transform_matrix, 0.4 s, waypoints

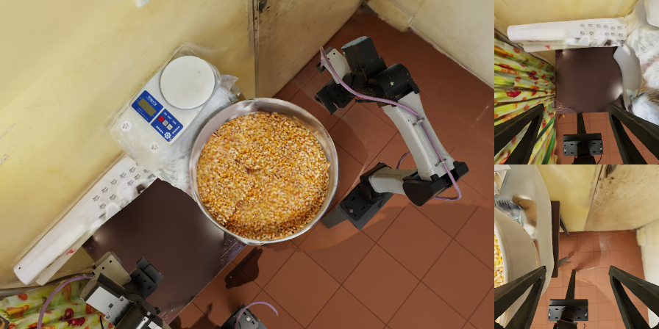R 274 -355 315, 50 0 -87, 0 -100 0, 86. L 280 335 308, 47 -2 -88, -3 -100 1, 88. Camera 91 108 1303, 18 -16 -97, -70 -71 -2
right matrix: 0.865 0.000 0.502 0.274 -0.002 -1.000 0.003 -0.355 0.502 -0.004 -0.865 0.315; gripper: 0.086
left matrix: 0.882 -0.031 0.471 0.280 -0.023 -0.999 -0.023 0.335 0.471 0.010 -0.882 0.308; gripper: 0.088

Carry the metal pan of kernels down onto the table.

right matrix: 0.763 -0.007 0.646 0.258 -0.061 -0.996 0.061 -0.304 0.643 -0.086 -0.761 0.353; gripper: 0.070
left matrix: 0.829 0.003 0.559 0.258 0.041 -0.998 -0.057 0.215 0.557 0.070 -0.827 0.346; gripper: 0.075
